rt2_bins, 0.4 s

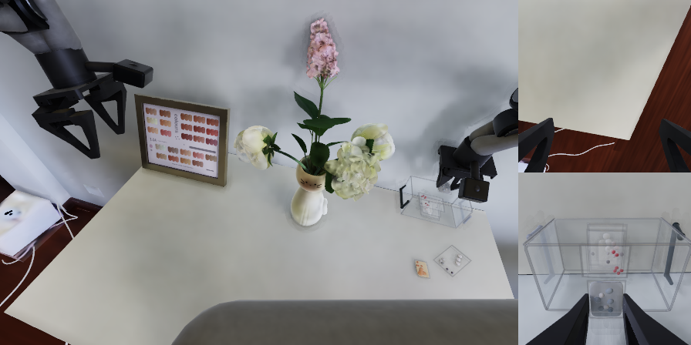R 481 -397 103, 7 -4 -100, 35 94 -1, 28. L 399 312 313, -21 -15 -97, -98 -2 22, 86. Base. Camera 65 61 575, 70 0 -72, 0 -100 0

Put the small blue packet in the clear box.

0 126 128 86 127 130 128 205 128 128 128 128 128 128 11 128 128 128
